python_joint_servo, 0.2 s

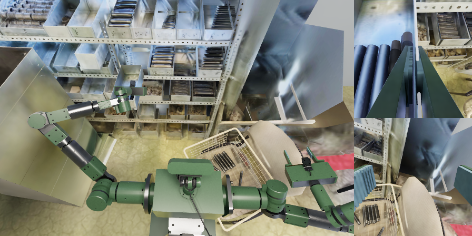R joints 144 14 -38 -135 123 104 39, 179 -474 659, 95 -1 -32, 9 -95 29, 86. L joints -55 53 29 -115 -90 65 -74, 563 305 594, 68 -2 -73, -2 -100 1, 3. Camera -177 33 1463, 54 3 -84, 4 -100 -1
right.servo_j([2.513, 0.241, -0.672, -2.349, 2.150, 1.807, 0.682])
right.gripper.move(0.086)
left.servo_j([-0.968, 0.919, 0.514, -2.010, -1.575, 1.127, -1.298])
left.gripper.move(0.003)

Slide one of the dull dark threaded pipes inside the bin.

left.servo_j([-1.017, 0.864, 0.516, -2.141, -1.549, 1.136, -1.362])
left.gripper.move(0.000)
